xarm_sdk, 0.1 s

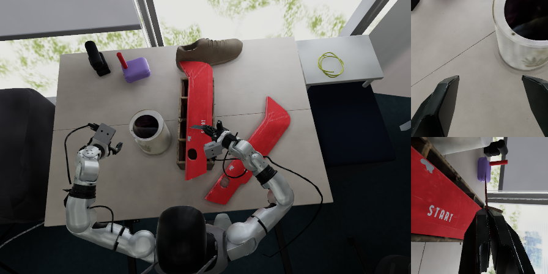R 385 -55 207, 63 68 -37, 37 16 91, 2. L 360 275 202, 63 -14 -76, -46 -86 -22, 62. Camera 47 -48 1059, 34 -1 -94, -5 -100 -1
right.set_servo_cartesian([384.8, -55.5, 206.9, 112.2, -8.9, 133.9])
right.set_gripper_position(18)
left.set_servo_cartesian([360.3, 275.3, 202.0, -163.9, -37.8, -38.0])
left.set_gripper_position(648)

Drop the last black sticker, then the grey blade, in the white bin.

right.set_servo_cartesian([392.3, -1.7, 207.1, 115.3, -16.1, 127.0])
right.set_gripper_position(0)
left.set_servo_cartesian([337.7, 308.7, 201.6, -160.3, -48.4, -37.0])
left.set_gripper_position(656)
